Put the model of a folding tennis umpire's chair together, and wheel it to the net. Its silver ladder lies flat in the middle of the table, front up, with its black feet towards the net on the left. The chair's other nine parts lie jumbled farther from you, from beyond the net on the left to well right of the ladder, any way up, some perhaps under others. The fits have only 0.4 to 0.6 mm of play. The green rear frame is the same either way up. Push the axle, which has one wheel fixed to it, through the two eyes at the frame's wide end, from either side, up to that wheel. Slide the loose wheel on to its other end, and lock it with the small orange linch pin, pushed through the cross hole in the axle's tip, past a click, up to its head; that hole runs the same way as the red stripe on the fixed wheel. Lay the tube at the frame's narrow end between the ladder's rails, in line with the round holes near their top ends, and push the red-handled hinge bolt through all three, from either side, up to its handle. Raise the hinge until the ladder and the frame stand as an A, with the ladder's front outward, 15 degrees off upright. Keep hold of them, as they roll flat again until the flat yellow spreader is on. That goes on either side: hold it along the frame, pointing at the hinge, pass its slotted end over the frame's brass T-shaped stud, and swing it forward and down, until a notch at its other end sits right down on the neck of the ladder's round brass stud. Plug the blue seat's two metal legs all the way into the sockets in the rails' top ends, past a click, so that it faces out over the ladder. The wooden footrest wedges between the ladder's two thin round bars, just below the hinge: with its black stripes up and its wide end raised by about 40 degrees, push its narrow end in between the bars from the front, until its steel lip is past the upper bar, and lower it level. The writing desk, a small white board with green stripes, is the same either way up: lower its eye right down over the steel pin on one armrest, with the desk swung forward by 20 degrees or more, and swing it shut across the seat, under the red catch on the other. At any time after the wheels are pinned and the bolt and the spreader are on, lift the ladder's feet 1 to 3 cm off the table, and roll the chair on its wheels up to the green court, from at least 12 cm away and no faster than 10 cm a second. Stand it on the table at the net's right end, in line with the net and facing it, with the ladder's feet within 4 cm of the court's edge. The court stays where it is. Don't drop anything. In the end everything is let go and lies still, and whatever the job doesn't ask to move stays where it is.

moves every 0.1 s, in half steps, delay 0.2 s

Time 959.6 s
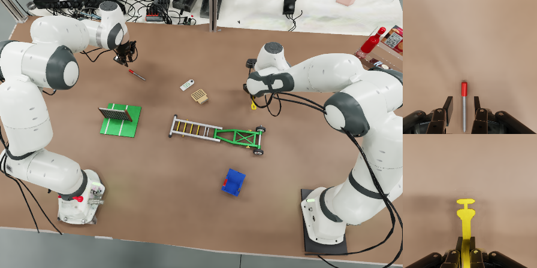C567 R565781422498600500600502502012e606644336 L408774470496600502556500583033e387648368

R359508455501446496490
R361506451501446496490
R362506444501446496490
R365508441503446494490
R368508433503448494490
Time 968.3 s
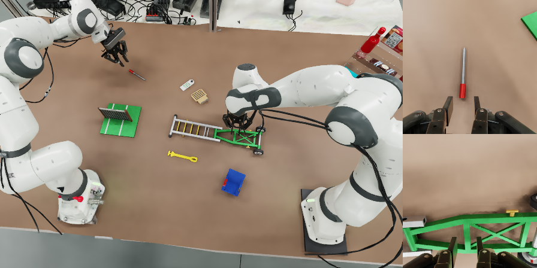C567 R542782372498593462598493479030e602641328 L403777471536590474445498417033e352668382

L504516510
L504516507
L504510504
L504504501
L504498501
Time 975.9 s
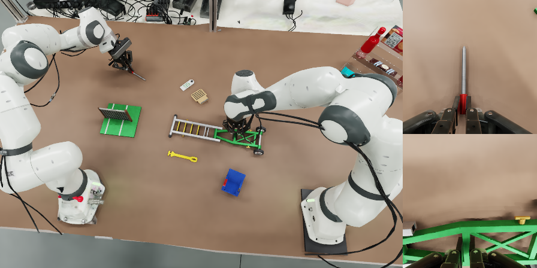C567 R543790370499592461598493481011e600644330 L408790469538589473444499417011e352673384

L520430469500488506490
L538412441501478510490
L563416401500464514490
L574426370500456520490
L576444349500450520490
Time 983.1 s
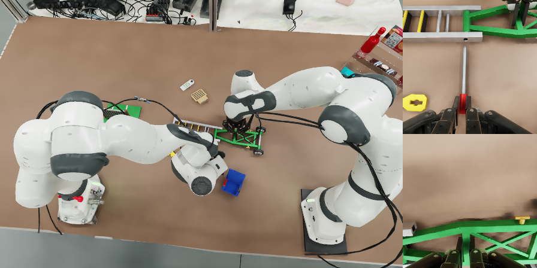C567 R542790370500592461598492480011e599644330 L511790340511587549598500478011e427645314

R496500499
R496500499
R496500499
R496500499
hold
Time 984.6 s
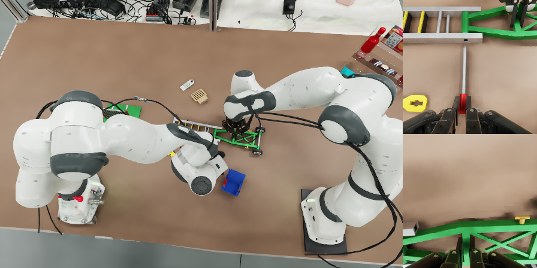C567 R542790370499592461597492478011e599644330 L511789340511587549598500478011e427645314

L507502504
L507502504
L507502504
L506502503
L504504501
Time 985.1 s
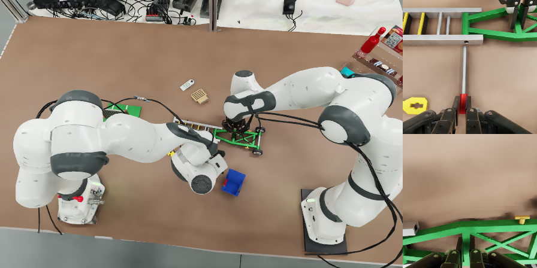C567 R542790370499592461597492478011e599644330 L511789341511587549598500478011e427645315

L503504500
L503504500
L503504500
L503504500
L503506500
L500506500
L500506500
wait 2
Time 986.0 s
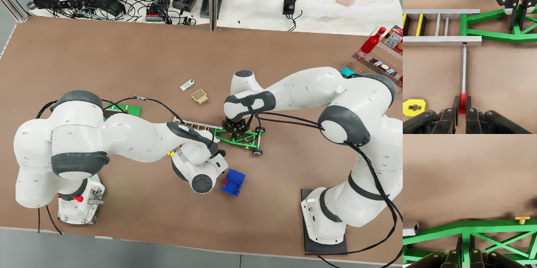C567 R541790370499592461597492479011e599644330 L511789342511587549598500478011e427645315

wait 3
L500500503
L500500506
L500500508
L501500510
L503500511
L503500511
L503500514
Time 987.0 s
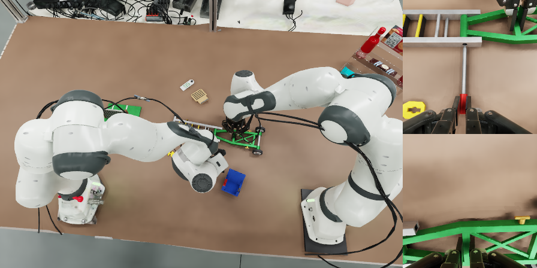C567 R541790370499592461597492479011e599644330 L512790343511587549598499478011e427645315

L503500517
L503500514
L503500514
L503500517
L503500517
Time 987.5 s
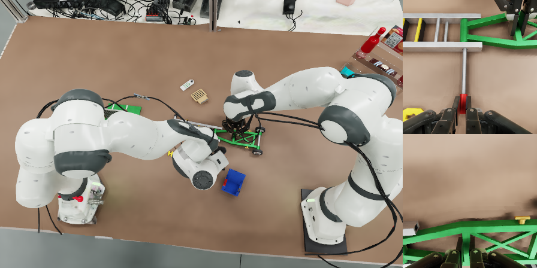C567 R541790370499592461597492479011e599644330 L512790345512587549598499478011e427645316

L504500518
L504500518
L504500518
L505500520
L505500523
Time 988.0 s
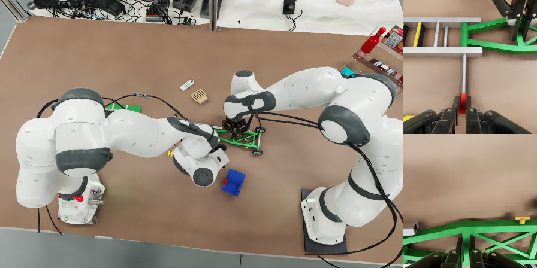C567 R542790370499592461597492479011e599644330 L513790348511587549598499478011e428646317

L505500520
L505500520
L505500523
L505500523
L507500527
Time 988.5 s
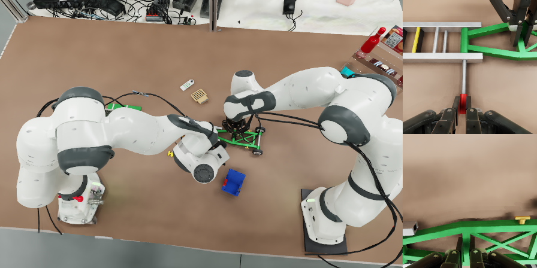C567 R542790370499592461597492479011e599644330 L513790351512587548598499478011e428646318

L508500528
L508500528
L507500530
L508502531
L508502531
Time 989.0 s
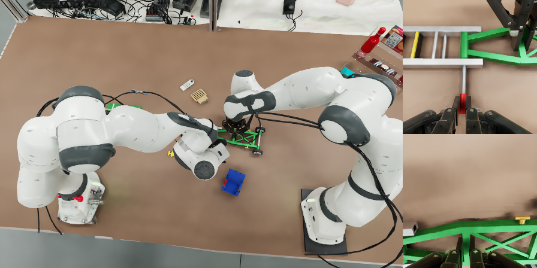C567 R542790370499592461597492479011e599644330 L514790353512587548598499478011e428646319

L508502531
L508502531
L508502528
L505502526
L507502524
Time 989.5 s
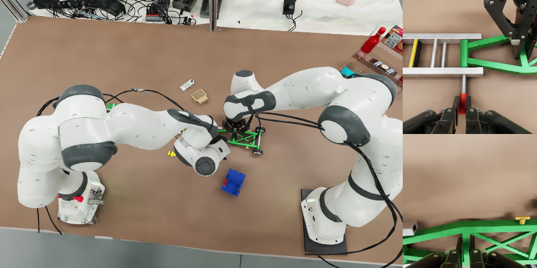C567 R542790370499592461597492479011e599644330 L515789357512587549598499478011e428647320

L505502523
L505502526
L507502527
L505504523
L505504523
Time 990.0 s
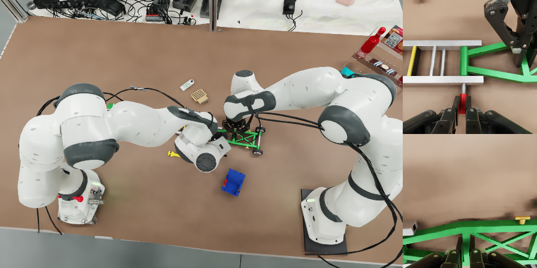C567 R542790370499592461597492479011e599644330 L515789361512587549598499478011e429648322

L504504521
L505504520
L503504514
L501504510
L501504507
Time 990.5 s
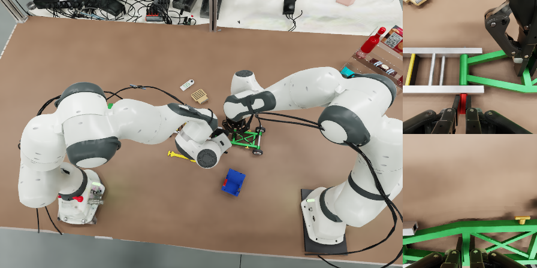C567 R542790370499592461597492479011e599644330 L516789364512586549598499478011e429648323

L501504507
L501504507
L501504507
L501504507
L501504507
L501502504500500500519
L501500499500500500519
L501500499500500500519
L501500496500500500510
L498474480
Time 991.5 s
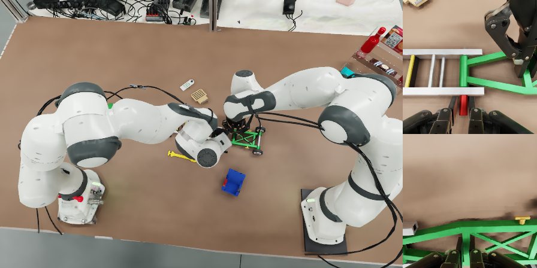C567 R542790370499592461597492479011e599644330 L516790365512586549598499478024e429648323

L492448466
L473426454496516510500
L450408448491532520500
L419412450487550532500
L396420461485560539500
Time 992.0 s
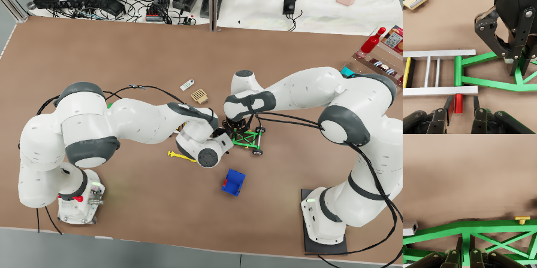C567 R542790370499592461597492479011e599644330 L518786363513587548596500472031e427647323

R497474500504500518490 L383436468484568541500
R493450501508500537490 L379448467481570541500
R477428505513500554490 L380460463481574538500
R469408511517502564490 L385466458480576534500
R454402516519502565490 L389470457478578529500
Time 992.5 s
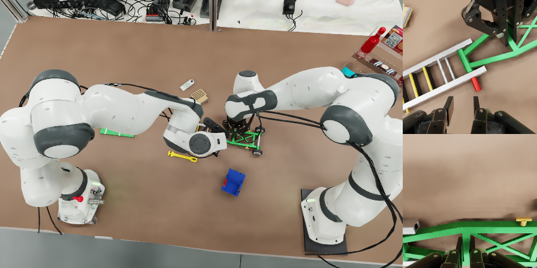C567 R541789369491592462598501479011e601643330 L507776359509593535575516436031e415637325

R446406519519502563490 L392472457478580526500
R437414522520502558490 L393476459478580524500
R429420527519502554490 L392478460478582521500
R423428530518502550490 L392486460478582518500
R419432534518502547490 L392490460477582517500
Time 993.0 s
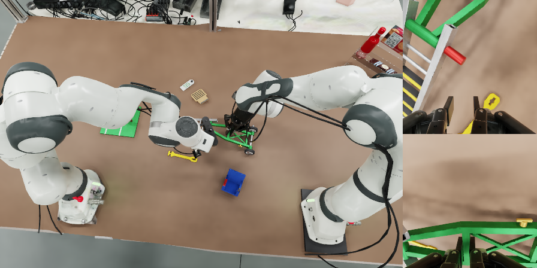C567 R532777370456584468590539480011e610636326 L492774356505598518531515406031e404631326

R415438535516502546490 L399518461479576512500
R409440538515502544490 L406542463480570511500
R403446541513502543490 L430538468487546507500
R397450546512502541490 L451526472491526506500
R396454548511502540490 L471510473494510503500
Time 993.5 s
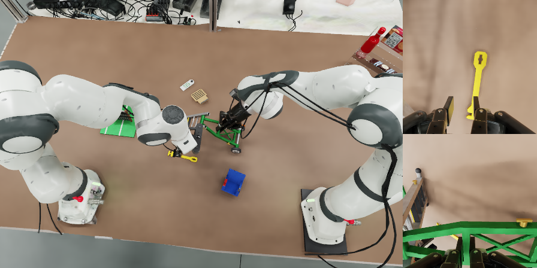C567 R520770371435572474576562483011e611636326 L478777353501600503483503402031e398629325

R396456548508500537490 L481502474496504501500
R406462544507500533490 L482500476
R416466542505500528490 L481500477
R423468541505502526490 L480500483
R429470538504502524490 L485496490
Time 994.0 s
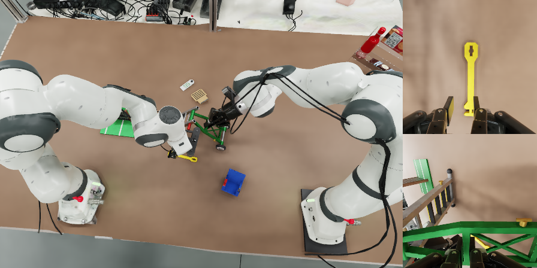C567 R506765374424560477564576486011e610639330 L476779351501600500475500403031e398629326

R431472538505502523490 L489492497
R431474538504502521490 L494490500
R431474538504502521490 L499492501
R431476538504502521490 L499496501
R444478534503502517490
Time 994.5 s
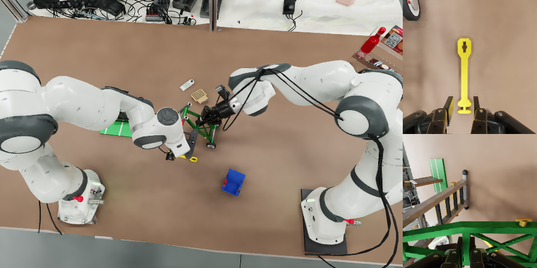C567 R497763376418553478557582488011e608643334 L474779349500600499475499403031e397628325

R458482532501502513490
R470484529501504510490
R477484528501504507490
R478486526501504507490
R481486527501504507490
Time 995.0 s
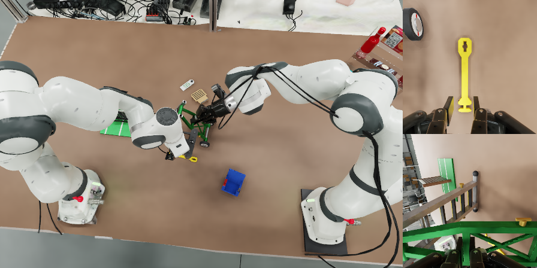C567 R491762378416549478552585489011e606646337 L473779349501600500475500403031e397628324

R483486525500504506490
R488488522
R494490517
R498490510
R501492504
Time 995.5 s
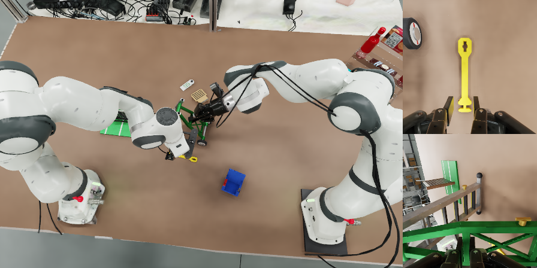C567 R489761380414547479550586489011e606647338 L473779349501600500475500403031e397628324

R501492499
R500492497
R500492494
R500492494
R501494496
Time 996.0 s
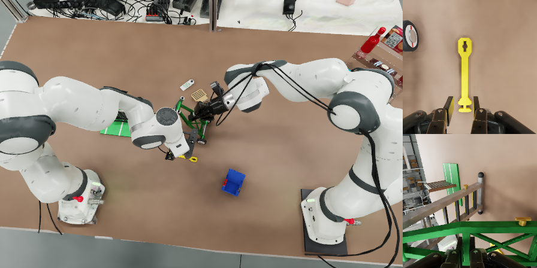C567 R489761382414547480550586488011e606647339 L473779349501600500475500403031e397628324

R501494496
R503494497
R503494497
R503494497 L504498501
R503496497 L504498501
R503498497
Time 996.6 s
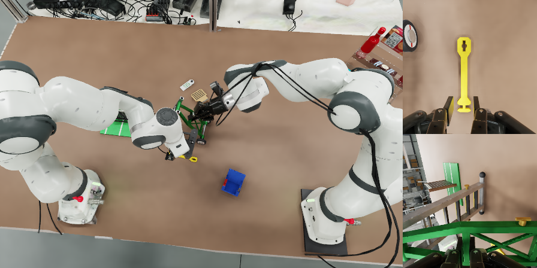C567 R489761381414547480549586488011e606647339 L473779349500600500475500403031e397628324

R503500497
R504500496
R504502496
R504502496
R503502497
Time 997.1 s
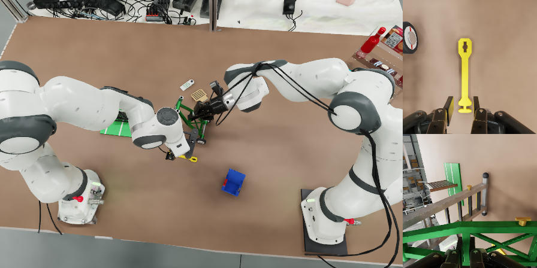C567 R488760381414547480549586488011e606647339 L474779349500600500475500403031e397628325

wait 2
L501520499
L501536499
L504540499
L507544502
L510542502
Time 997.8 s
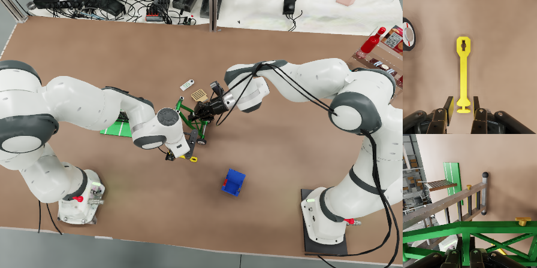C567 R489760381414547480550586488011e606647338 L473781349499600499475499403031e398629326

L511538500503500494500
L511526500503502494500
L511520497
L510518499
L510518499
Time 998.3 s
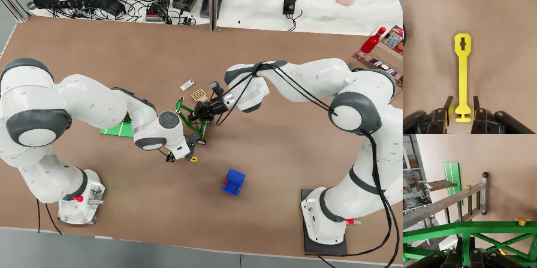C567 R489760381414547480550586488011e606647338 L473787349499600498475498403031e403632330

L510516499
L510518499
L510518499
L510512499
L509508497
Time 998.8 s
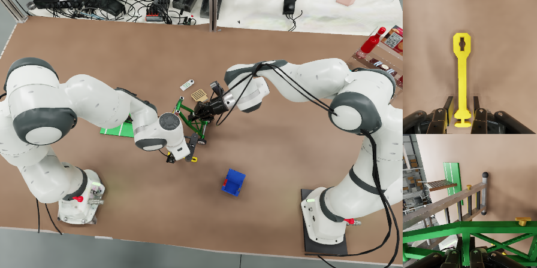C567 R489760381414547480550586488011e606647338 L473790349499600499474498403031e405633331

L507504499
L507502499
L507500499
L507500499
L506502497
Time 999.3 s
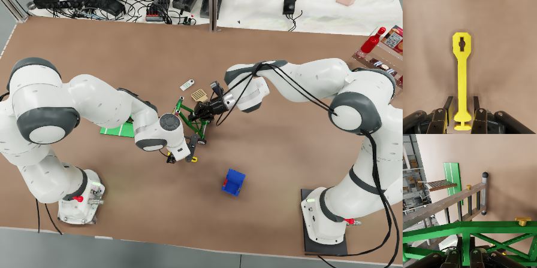C567 R489760381414547480550586488011e606647338 L473791349499600499475499403031e406634332

hold
hold
hold
hold
hold
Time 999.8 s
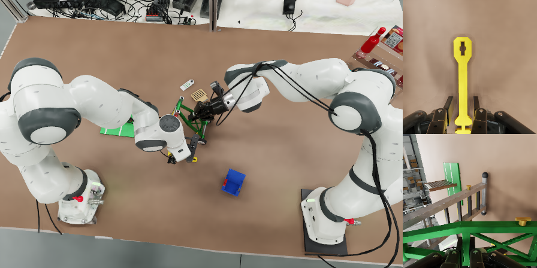C567 R489760381414547480550586488011e606647338 L474792349501600500474500403031e407634332

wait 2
R493502501 L497500500500498500470
R487502501 L496500499500498500470
R482502504500500503490 L494500500500500500473
R476502507 L493502501500500500482
R472502508501500504490 L493502501500500500489
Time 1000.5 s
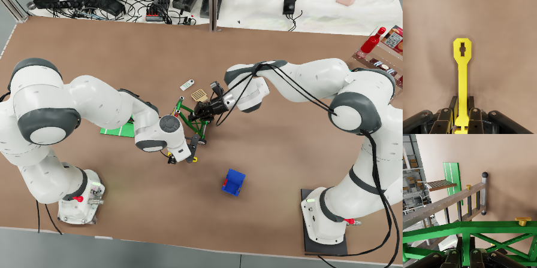C567 R489760381414547480550586488011e606647338 L475791349501600500475500403015e407634332

R466502508 L493502501499500501489
R469504511 L494478500499500501489
R473506512 L496454499
R479506512 L468434478503512517490
R481508512 L440416455508522534490
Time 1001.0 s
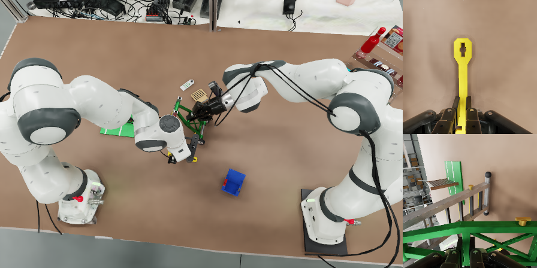C567 R487759381414546479549586489011e605647338 L475791349501600500475500403011e406633331

R483508511 L410412445518534550490
R484508510 L395414446526542558490
R489508505 L392422471537544559490
R493508504 L394428494544542557490
R500508503 L412434524554542550490
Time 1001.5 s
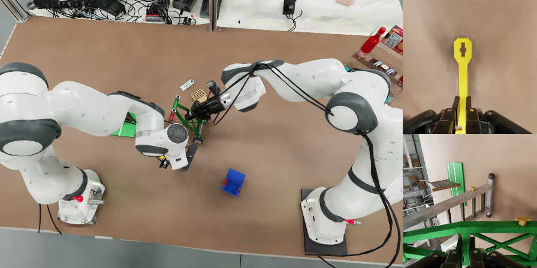C567 R485759382413545479548587489011e605648339 L462782342477597509459499409011e400629323

R504508501 L426438544559542546490
R506508500 L454440561563542536490
R506506500 L473442567566544531490
R506502500 L500448569569544522490
R506500500 L520454567569546517490
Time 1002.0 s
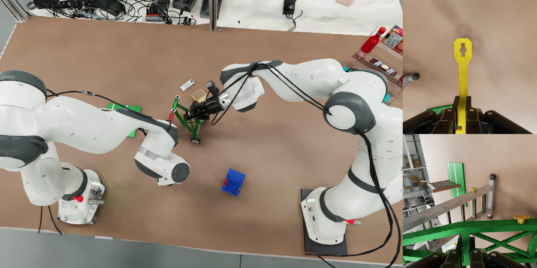C567 R484760382413545480548587488011e604649340 L447774347458579545437510423011e399628317

R506500500 L547458557569546508490
R506500500 L566460551568548504490
R506500500 L590460536568550496490
R506500500 L608460526567550491490
R506500500 L626462506564552486490
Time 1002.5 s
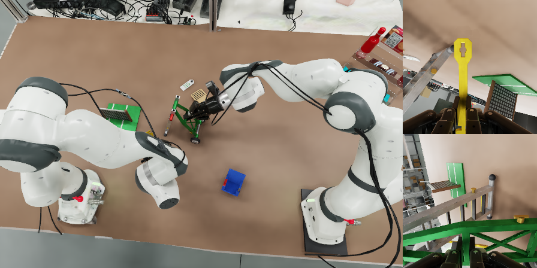C567 R484760382413545480548587489011e604649340 L450765361473546585416531456011e407631316

R506500500 L635464492561554483490
R506500500 L626470495553546483490e589572494
R503500500 L612474503544540482490e576566501
L577482525530522488490
L547486540519508493490
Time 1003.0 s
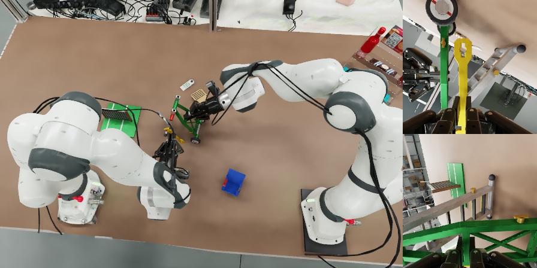C567 R484760382413545480548587488011e604649340 L473758363513507599413549508011e423642313

L525486534510500496490
L515482521507496499490
L511482509
L508484503
L507484502
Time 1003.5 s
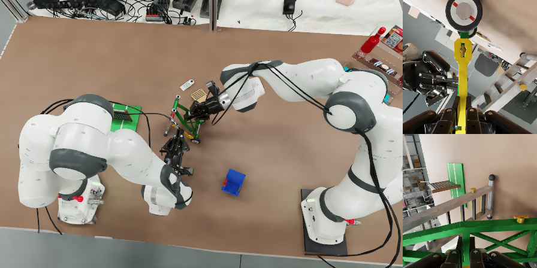C567 R484760382413545480548587489011e604649340 L480759368521498598417552519011e429647315

L507484502
L504488501
L503492500
hold
hold
